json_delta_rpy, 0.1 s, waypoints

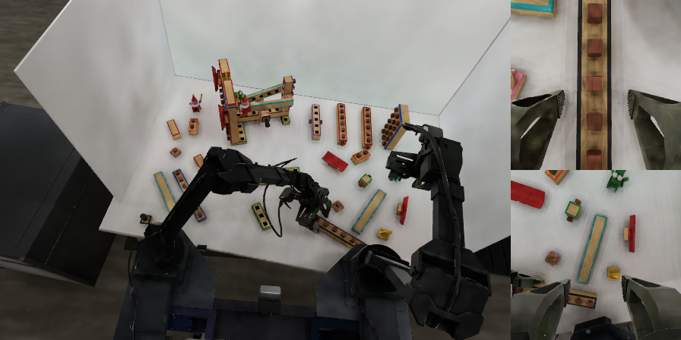R 223 -353 259, 18 -6 -98, -31 -95 0, 54. L 172 -171 28, -26 -43 -87, -87 49 2, 61. Camera -197 31 996, 50 3 -87, 7 -100 1

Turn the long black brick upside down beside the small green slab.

{"right": {"position": {"x": 0.6, "y": -0.8, "z": 0.9}, "rotation": {"roll": -0.1, "pitch": -0.5, "yaw": 0.1}, "grip": 0.82}, "left": {"position": {"x": 0.3, "y": -1.7, "z": 4.1}, "rotation": {"roll": -0.4, "pitch": -0.2, "yaw": -0.2}, "grip": 0.31}}
